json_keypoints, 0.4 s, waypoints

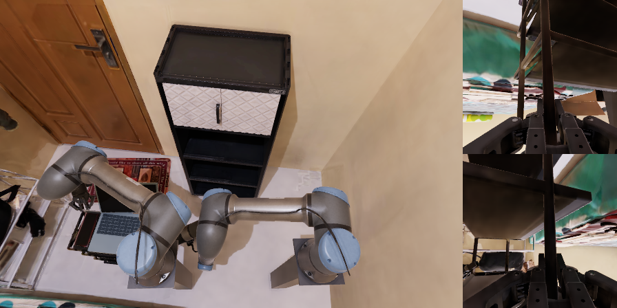R 136 395 471, -24 87 -43, -96 -27 1, 15. L 309 790 490, -78 -25 -57, 31 -95 0, 15. Camera -137 40 1870, 51 -3 -86, -2 -100 2
{"right": {"points": [165.2, 290.2, 522.5, 153.1, 399.3, 470.8, 118.9, 389.8, 471.0]}, "left": {"points": [403.0, 820.7, 558.1, 314.6, 773.5, 489.8, 303.8, 807.2, 489.7]}}

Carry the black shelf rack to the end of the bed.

{"right": {"points": [164.1, 289.8, 517.6, 144.9, 397.3, 466.7, 125.2, 391.8, 466.8]}, "left": {"points": [402.9, 822.4, 553.4, 312.0, 782.9, 485.1, 305.9, 802.0, 485.1]}}
